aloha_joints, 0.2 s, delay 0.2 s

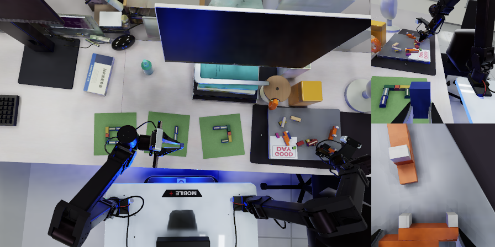R joints -65 108 67 -24 -18 -30, 230 -667 30, 42 -25 -87, -50 -87 1, 63. L joints -24 90 43 36 71 4, 262 10 192, -11 -99 -5, -98 10 18, 14. Camera 273 4 958, 9 -3 -100, -1 -100 3
[-0.427, 1.575, 0.750, 0.629, 1.234, 0.068, 0.16, -1.132, 1.877, 1.172, -0.412, -0.314, -0.521, 0.72]

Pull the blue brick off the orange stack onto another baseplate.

[-0.427, 1.575, 0.750, 0.629, 1.234, 0.068, 0.08, -1.131, 1.882, 1.177, -0.417, -0.312, -0.521, 0.87]
